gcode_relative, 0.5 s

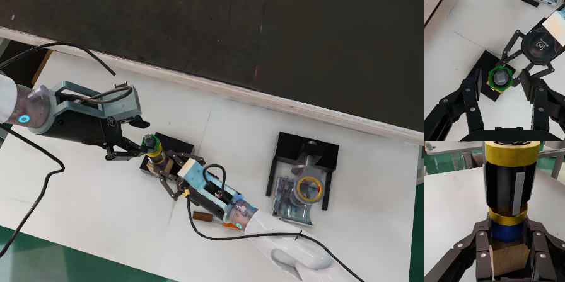R 456 187 121, 41 87 -27, 91 -42 0, 35. L 455 190 269, 25 -47 -85, -90 -43 -3, 52. Camera 232 5 931, 34 7 -94, 20 -98 0

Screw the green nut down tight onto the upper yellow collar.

T1 G91 G1 X0.0 Y0.0 Z0.0 A0.0 B0.0 C0.0 S0.0
T2 G91 G1 X1.4 Y-1.2 Z113.2 A1.7 B4.9 C14.4 S52.8
